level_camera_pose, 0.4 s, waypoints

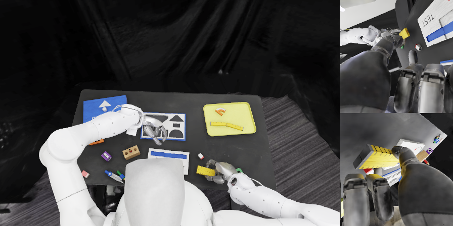R 200 1100 176, -57 82 -2, -23 -18 -96, 38, tips -47 -73 200, -46 -121 200, -22 -77 99, -3 -78 93, 16 -85 82. L -42 978 306, 37 57 -73, 42 60 68, 25, tips -48 75 197, -48 107 195, -28 75 100, -8 77 94, 9 86 86. Camera 1154, 0 90 43, 100 0 0
R550775294443582498477482404038t500500500i500500500m500500500r500500500l500500500 L490744326537557427542560568025t500500500i500500500m500500500r500500500l500500500

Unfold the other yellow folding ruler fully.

R546773297436576487482469407026 L492744326540565436544548576027t500501500
